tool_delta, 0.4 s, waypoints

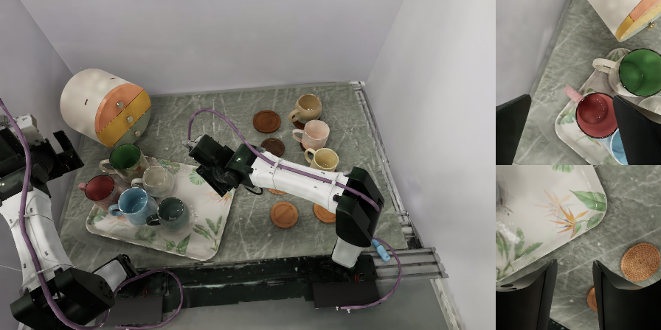R -83 746 381, -32 83 45, 68 -14 72, 39. L -522 651 389, -35 59 73, 90 0 43, 91. Camera 909, -2 87 50, 100 2 0

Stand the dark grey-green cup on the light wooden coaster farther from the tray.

R573382537504513475501 L500500500500500500501
